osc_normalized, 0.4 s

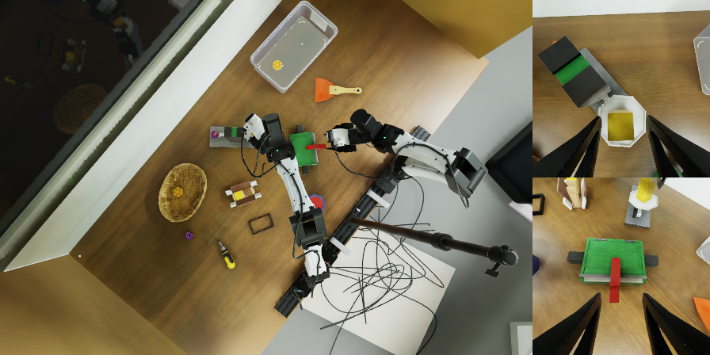R 270 -151 104, 53 50 -68, 73 -68 7, 49. L 492 -6 109, 57 -3 -82, -4 -100 1, 53. Camera 314 157 1424, 4 -5 -100, -77 -64 0

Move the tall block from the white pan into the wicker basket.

[0.000, 0.000, 0.000, 0.000, 0.000, 0.000, -0.07, 0.000, -0.001, -0.002, 0.004, 0.006, 0.001, -0.16]
